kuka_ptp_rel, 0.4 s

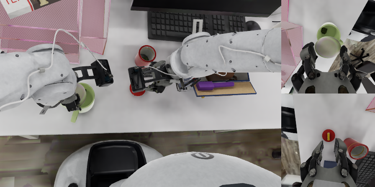R joints -145 97 107 -96 5 -20 -6, 354 -22 76, -7 37 -93, 99 17 0, 35. L joints -17 -32 38 -121 18 -10 -50, 305 205 115, 4 -17 -99, -96 -27 0, 77. Camera 151 189 851, 20 -24 -95, -4 -97 24

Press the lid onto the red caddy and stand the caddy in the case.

R: PTP_REL {A1 -4.34, A2 -0.15, A3 0.66, A4 2.93, A5 -1.06, A6 1.20, A7 1.42}
R: GRIP(35.3)
L: PTP_REL {A1 2.02, A2 -4.61, A3 -1.14, A4 1.80, A5 -1.23, A6 2.81, A7 0.63}
L: GRIP(35.4)
